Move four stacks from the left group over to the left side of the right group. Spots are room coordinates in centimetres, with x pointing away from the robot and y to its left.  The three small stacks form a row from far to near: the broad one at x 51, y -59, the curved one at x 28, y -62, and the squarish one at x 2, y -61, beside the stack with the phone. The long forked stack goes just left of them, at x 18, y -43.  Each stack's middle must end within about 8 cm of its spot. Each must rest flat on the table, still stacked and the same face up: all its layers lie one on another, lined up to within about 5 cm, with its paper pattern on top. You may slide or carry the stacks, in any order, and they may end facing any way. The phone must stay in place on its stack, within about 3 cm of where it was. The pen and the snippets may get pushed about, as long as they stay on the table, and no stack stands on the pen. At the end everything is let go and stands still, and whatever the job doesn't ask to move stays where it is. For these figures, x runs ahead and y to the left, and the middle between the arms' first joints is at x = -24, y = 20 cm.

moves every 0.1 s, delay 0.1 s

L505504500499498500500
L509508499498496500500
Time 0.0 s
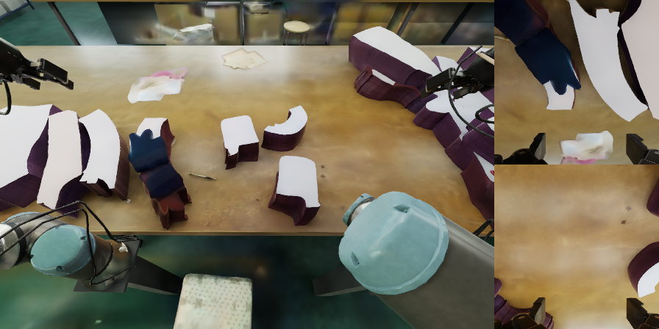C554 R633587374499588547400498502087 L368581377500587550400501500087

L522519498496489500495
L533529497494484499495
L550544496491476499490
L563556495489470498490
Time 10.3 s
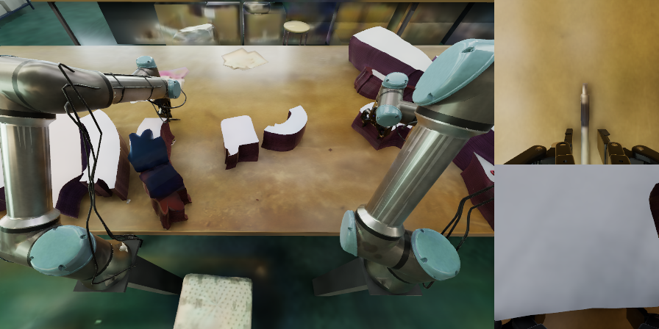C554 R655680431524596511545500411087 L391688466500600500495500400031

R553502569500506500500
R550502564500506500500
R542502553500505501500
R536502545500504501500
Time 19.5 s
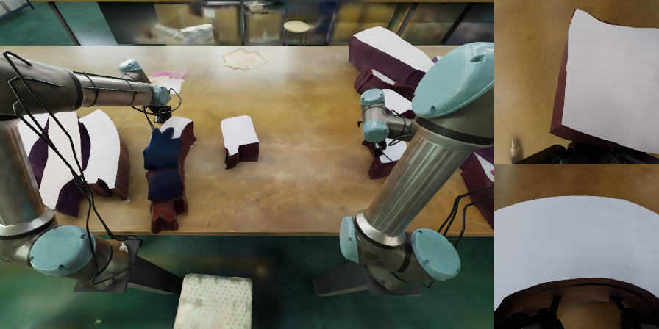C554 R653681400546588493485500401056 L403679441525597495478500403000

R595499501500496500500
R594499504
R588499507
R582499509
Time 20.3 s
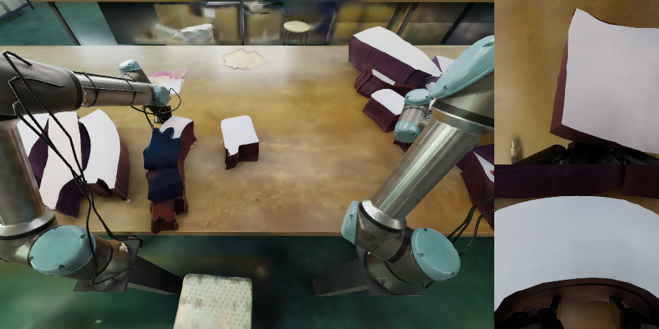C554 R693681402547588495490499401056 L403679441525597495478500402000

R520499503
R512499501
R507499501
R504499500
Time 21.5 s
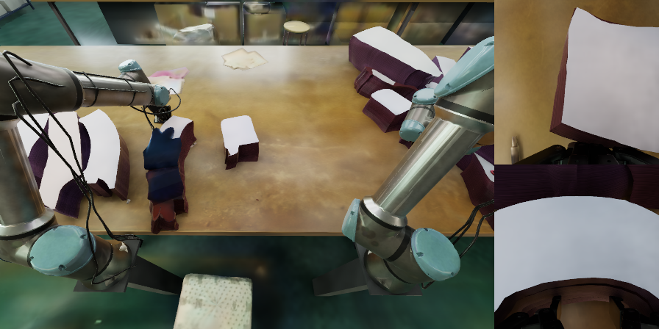C554 R699681403547588495489500401056 L402679441525597495478500402000

R461475502 L480468505
R448465502 L475451506
R434450503 L472436502
R424439503 L470426497500499499500
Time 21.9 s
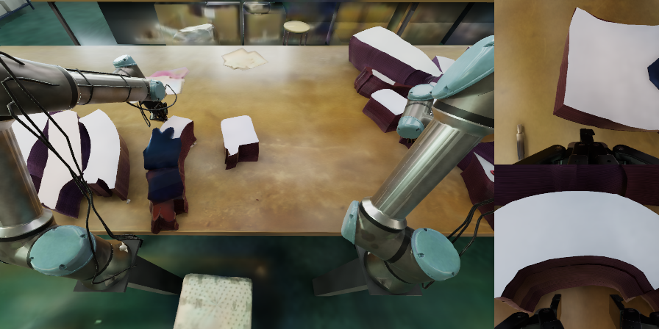C554 R691676404547588495489500401056 L398673442525597494478500402000

R415435502 L473429483500496499514
R410434502 L476436469500494499512
R403442502500499501500 L482453448500490500527
R398451502 L487469430500487500527
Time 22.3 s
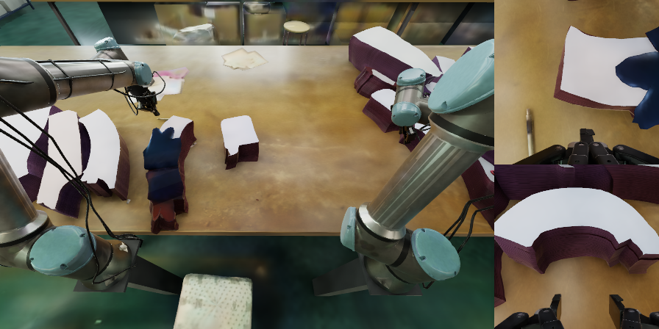C554 R672662405546588494489499401056 L391657439525597495481500402004

R392465501501497502500 L491484415500485500535
R388477501501497503500 L493493406501483500530
R384487500501496503505 L495499401501482500539
R382494500500495504505 L497503398500482500532
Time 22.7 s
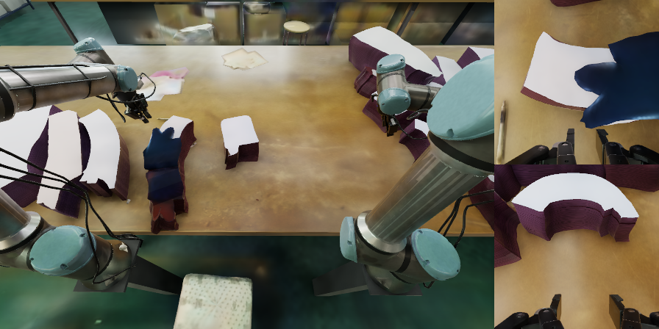C554 R647653406545589496491500400056 L388652421526597498493500400031

R380497500500495504508 L497504398500482500539
R379499500500495504508 L497505398500482500531
R379501500500495504506 L497505408500484500532
R378502500500495504505 L498505418500485500525
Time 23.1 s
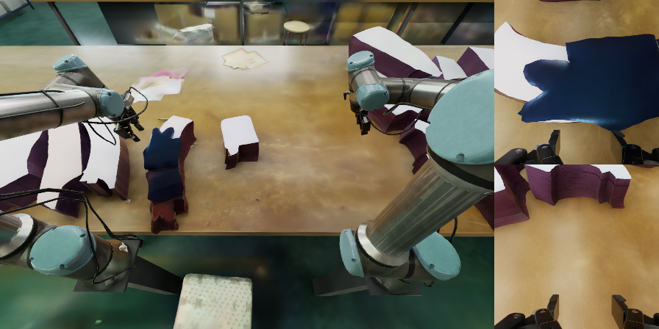C554 R619651407542591498495500400062 L387652396526597502508500400063

R378502500500495504505 L498504436500489500520
R378502499500495504505 L499503451501491500513
R378502499500495504505 L499502469501494500508
R378503499500495504505 L500501482501497500500
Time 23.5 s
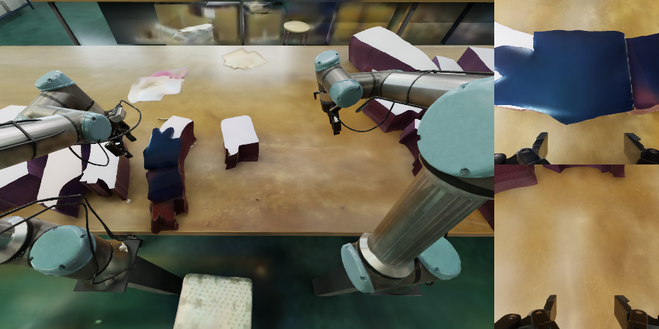C554 R590652408540592500499500400067 L386653379525597504519500402085

R378503499500495504505 L500500491
R378503499500495504505 L500500496
R378503499500495504505 L501500498
R378503499499495504505
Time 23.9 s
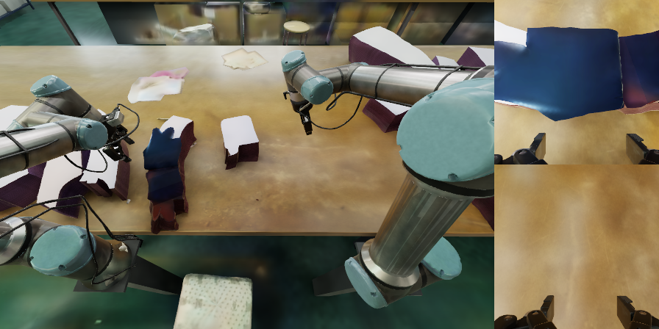C554 R561653409536593501503500400072 L386654376525597506521500402087

R378503499499495504505
R378503499499495504505
R379503498499495504505
R379503498500495504505
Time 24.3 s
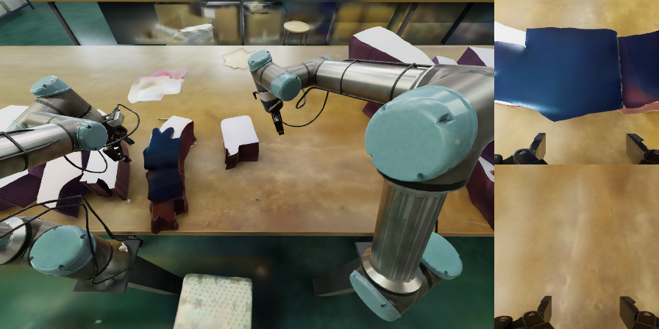C554 R532653409533594502508500400077 L386654376525597506520500402087

R379503498500495504505
R378503498500495504505
R380503498499495504505
R382503498499495504505
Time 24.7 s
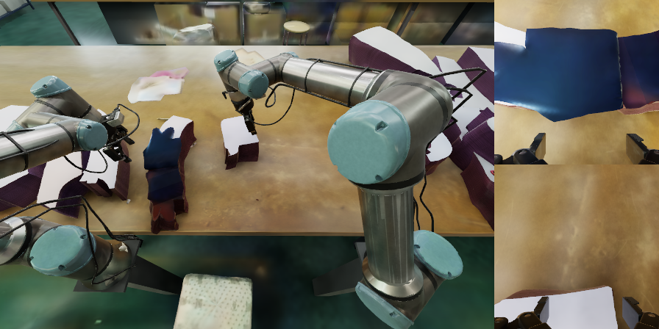C554 R503654410530595504512500401082 L386654376525597506520501402087

R394503498499495503500
R405503497499496503500
R426502497499497502500
R444502497
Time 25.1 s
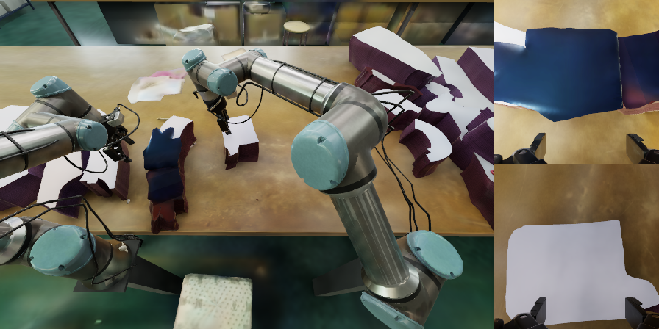C554 R477654411527596504515500401085 L386654376525597506520501402087

R464501497
R478501497
R488501497
R494501497
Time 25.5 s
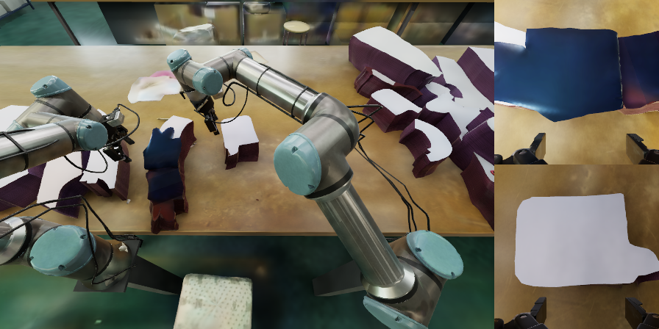C554 R467654411526596504517500401085 L386654376525597506520500402087

R496501498
R498500498
R498500498
hold
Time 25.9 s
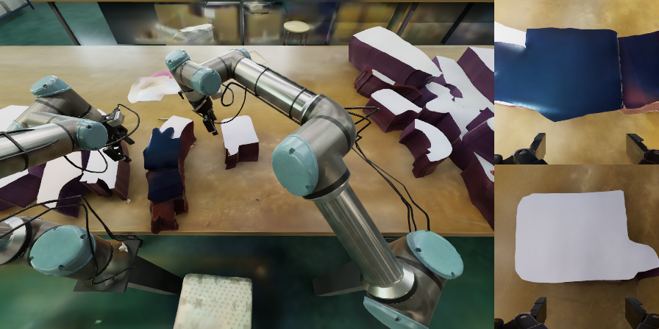C554 R466655411526596504517499401085 L386654376525597506520501402087

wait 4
R500504502
R500507503
R499521504
R499533505500501500500
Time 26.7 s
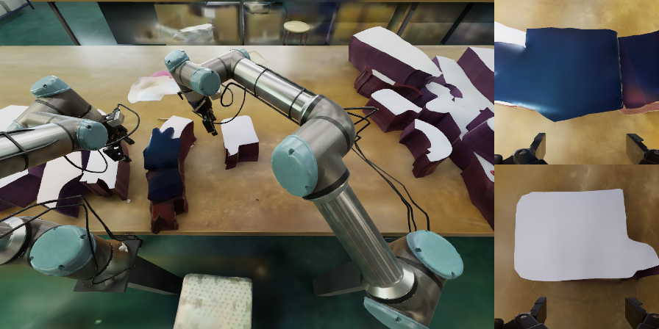C554 R465655410526596504517499401085 L386654376525597506520500402087

R499549506
R500561506
R502564504
R503563503
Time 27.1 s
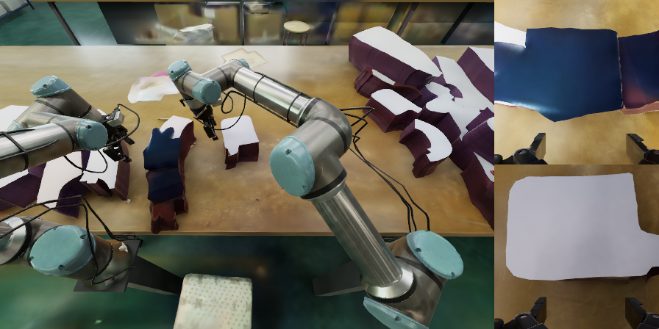C554 R465665411526596504516499401085 L386654376525597506520500402087

R507551503
R510539502
R518526502500502500500
R524516502
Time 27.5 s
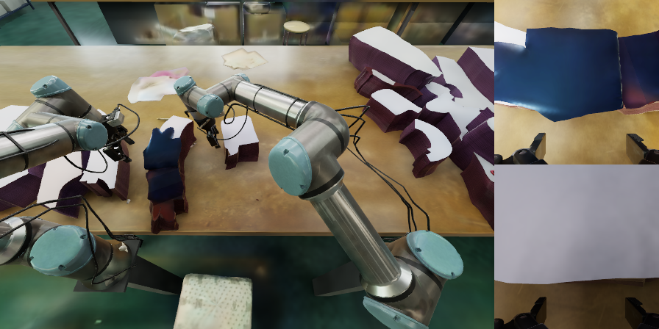C554 R466678412526596504516499401085 L386654376525597506520500402087

R537507501501505500500
R547501501501508500500
R562499498501511500500
R575499495500513500500
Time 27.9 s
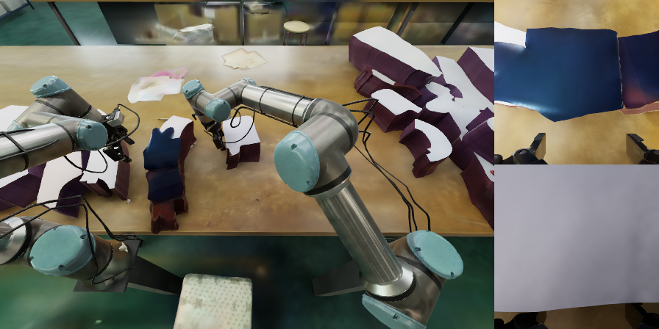C554 R473681412526596503512500401086 L386654376525597506520500402087

R587499491500515500500
R595499487500517500500
R600499483500517500500
R603499480500517500500
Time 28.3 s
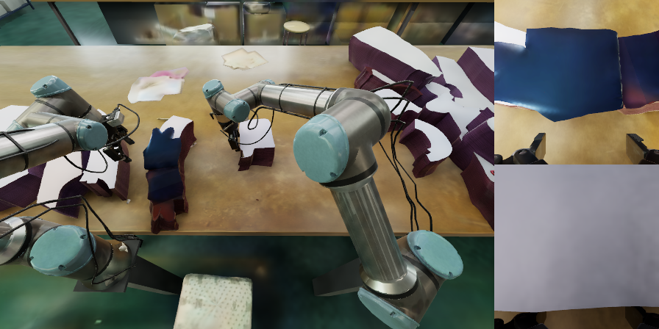C554 R493681410526596500501500400086 L386654376525597506520500402087

R603499476500516500500
R604499473500515500500
R603499470500514500500
R603499468500513500500
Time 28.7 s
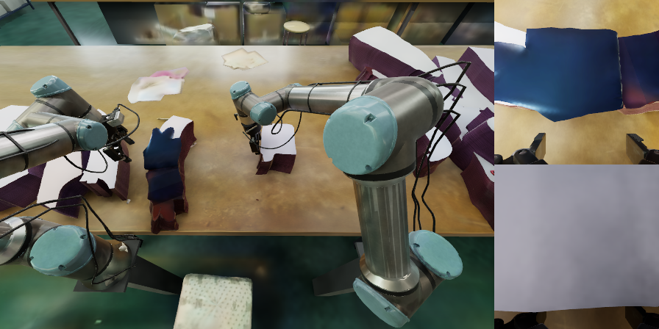C554 R517681405526596496487499401086 L386654376525597506520500402087

R602499465500512500500
R601499463501511500500
R600499460501509500500
R599499458501508500500
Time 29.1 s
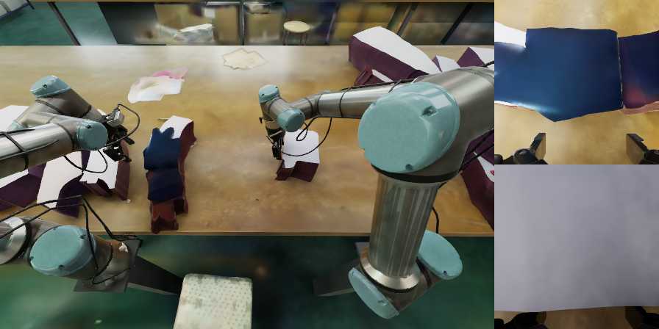C554 R541681396526596493477499403086 L386654376525597506520500402087

R598499456500507500500
R597500454500506500500
R597500453500504500500
R596500451500503500500
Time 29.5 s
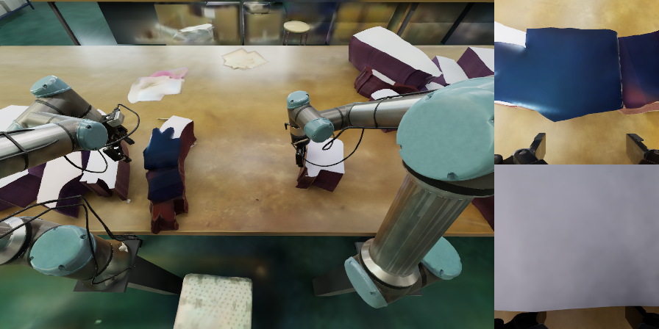C554 R565681386525597492471500404086 L386654376525597506520500402087

R595500450
R595500449
R594500449
R594500449500499500500
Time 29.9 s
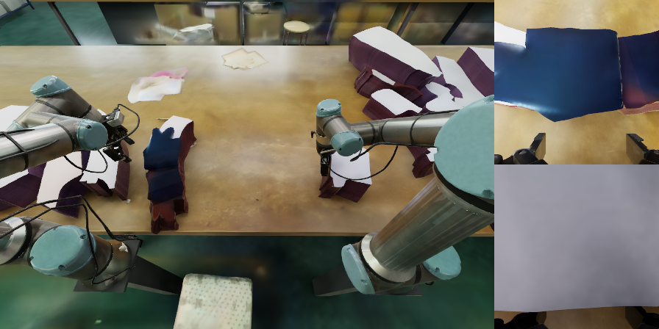C554 R588681374525597492469499405086 L386654376525597506520500402087

R593500450500498500500
R592500452500497500500
R583500457500497500500
R575500462500497499500
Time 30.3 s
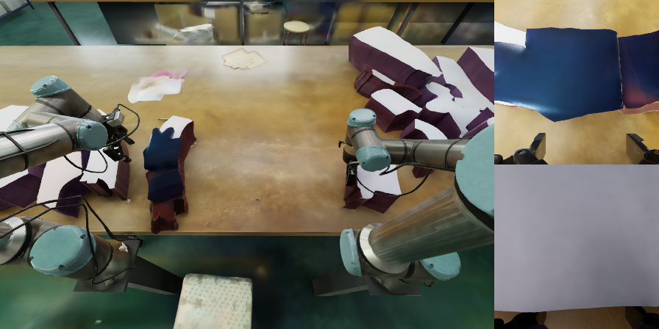C554 R610681362524597492471499404086 L386654376525597506520500402087

R558500470
R545500477501498499500
R529500485
R518499491
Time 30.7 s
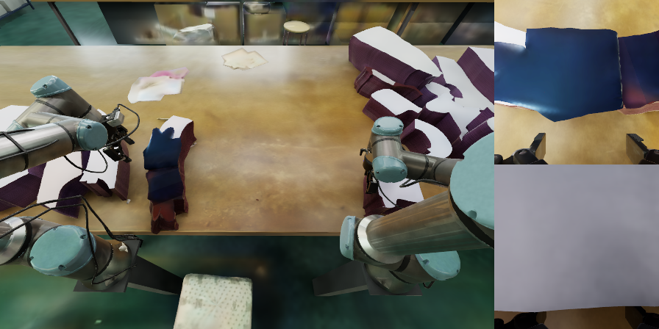C554 R625681354525597492473499404086 L386654376525597506520500402087

R510499496
R505499498
R502499499
hold
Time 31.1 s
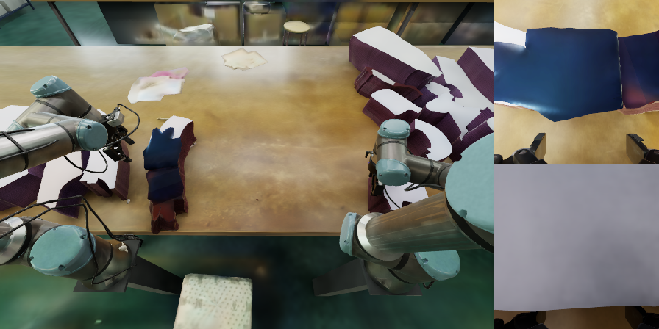C554 R628681353525597493473500404086 L386654376525597506520500402087

hold
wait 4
R505501499 L499505500
R509501497 L499511500
R522500492499498500500 L499525500
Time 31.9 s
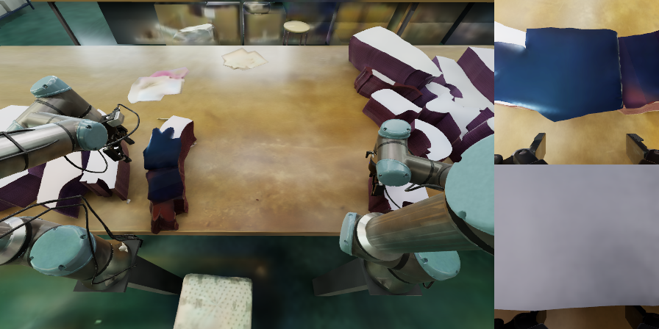C554 R628681352525597493473500404086 L386654376525597506520501402087

R533500487 L499539499
R552500481499496500500 L500552499
R566500477500495500500 L501562499
R580500476500494500500 L505559500
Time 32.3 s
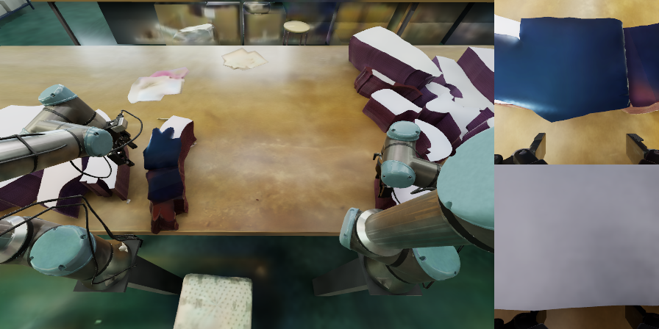C554 R636681350526596493475500403086 L386662376525597506520501402087

R588500477500494500500 L509554501499501500500
R590500481500495500500 L518541503
R589500484500496500500 L526529504
R578501489 L537518506500501499500
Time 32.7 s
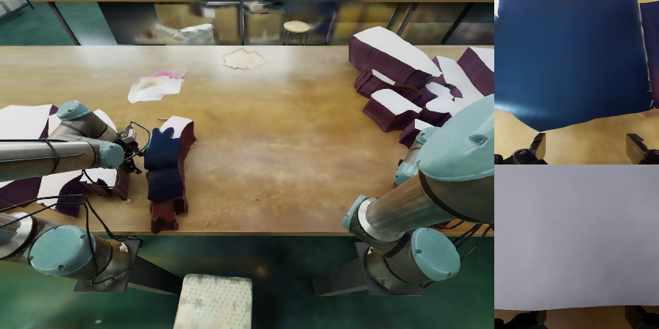C554 R656681344526596494479500402086 L388675376525597505520500402087

R568500492 L545510507500501498500
R551500496 L557505508501502497500
R537500498 L567503509501502496500
R523500499 L579501510501503494500
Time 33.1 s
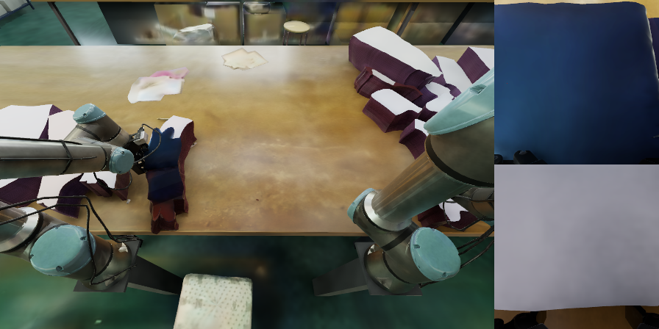C554 R673681342526596495481500402086 L398678378526596505519501402087

R514500500 L589501511501503493500
R508500501 L598501511501504492500
R504500501 L604500511500504491500
R502500501 L607500510500504491500
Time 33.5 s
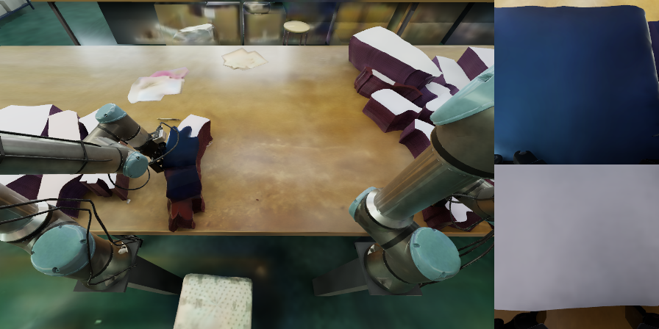C554 R677681342526596495481500402086 L418678381531595506516501401087

L609500510500504491500
L611500509501504491500
L611500509501504491500
L612500508501504491500
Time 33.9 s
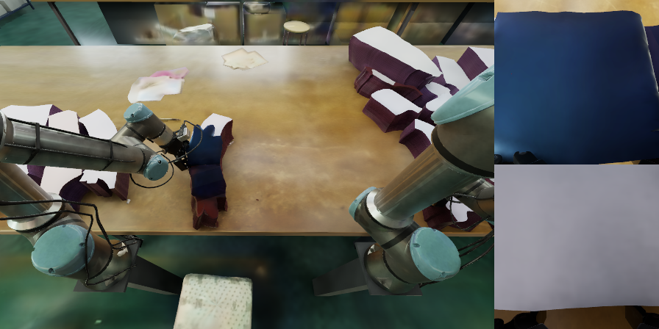C554 R677681342526596495481500402086 L444678383538592505513500401087

L612500507501503491500
L612500506500503491500
L612500505500502491500
L612500505500502491500
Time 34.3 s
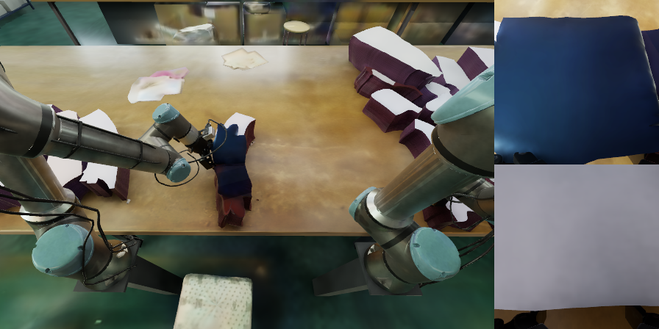C554 R677681342526596495481500402086 L470678385545589505510501400087

L612500504500502491500
L612500504500502491500
L612500503500502491500
L612500502500501490500
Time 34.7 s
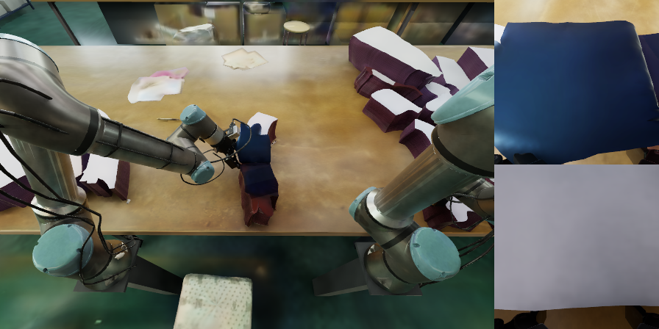C554 R677681342526596495481500402086 L496678386552586504508500400087

L612500502500501490500
L612500501501501490500
L612500501501501491500
L610500500501500491500
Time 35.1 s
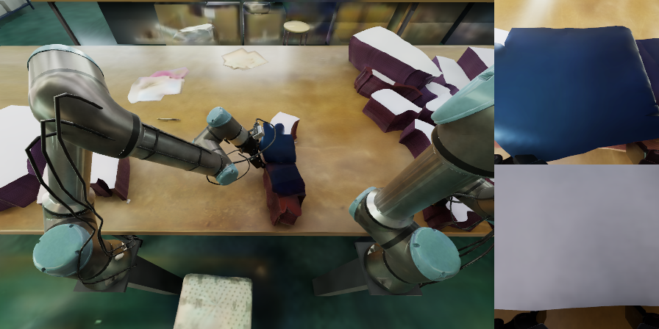C554 R677681342526596495481500402086 L523678387558581504507500400087

L608500500500500491500
L598500500500500492500
L587500500500500493500
L568500499500500495500
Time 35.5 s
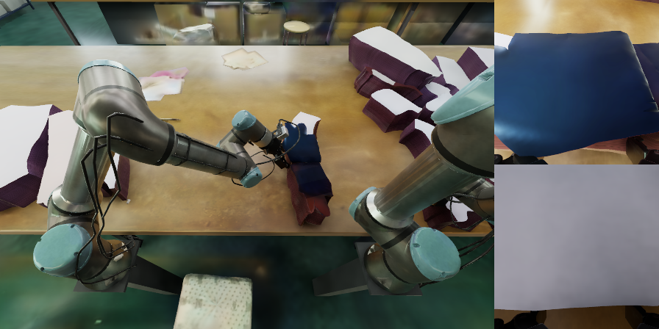C554 R677681342526596495481500402086 L548678387564577504507500400087

L552500499500500496500
L534500499
L521500499
L512500499
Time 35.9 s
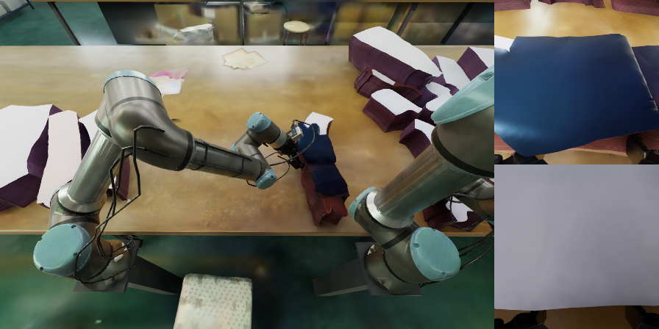C554 R677681342526596495481500402086 L562678387567574504506500400087

L506500499
L503500499
hold
hold
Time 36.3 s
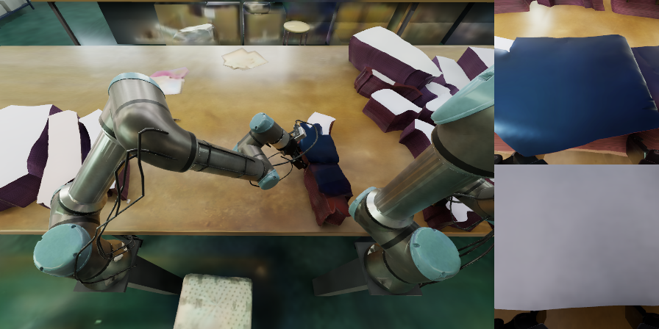C554 R677681342526596495481500402086 L564678387567574504506500400087

hold
hold
hold
hold
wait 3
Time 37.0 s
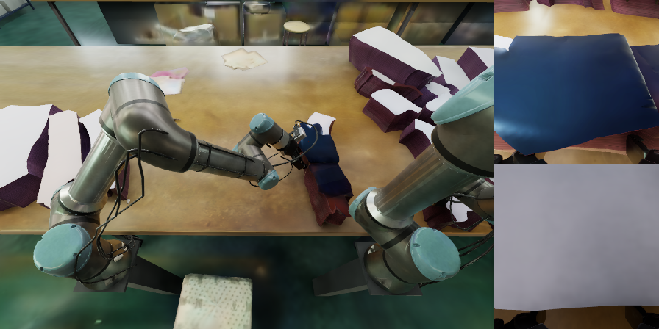C554 R677681342526596495481500402086 L564678386567574504506500400087

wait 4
R498500500 L504500501
R496500501 L508500501
R491492502 L521500502500500499500
R486484503 L533502501
R480467504 L551502501500500497500
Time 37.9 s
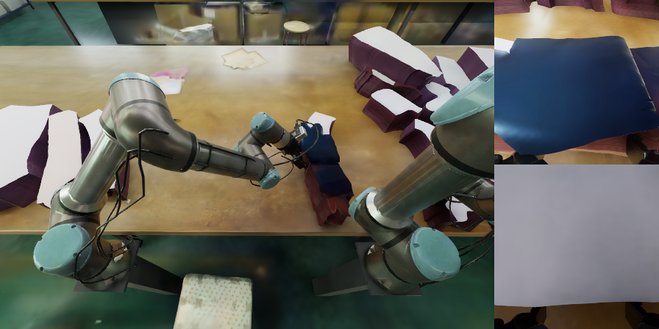C554 R676680342526597495481500402086 L566677387567574504506500400087

R475451505 L566502501500500496500
R473432508500500501500 L579502500500501495500
R472418511 L588502499500501495500
R477409521501499504500 L593502498500500495500
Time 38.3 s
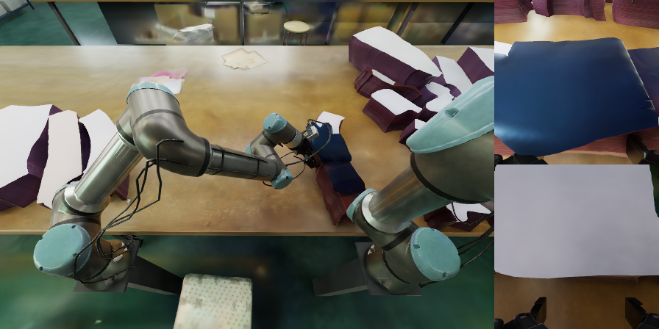C554 R671670344525597495481500402086 L580677388570572504506500400087

R482404529501498506500 L595502497500500495500
R491404542502496509500 L595503496500499495500
R498405552502494511500 L594503496500498495500
R505407561502493513500 L589503495500498496500
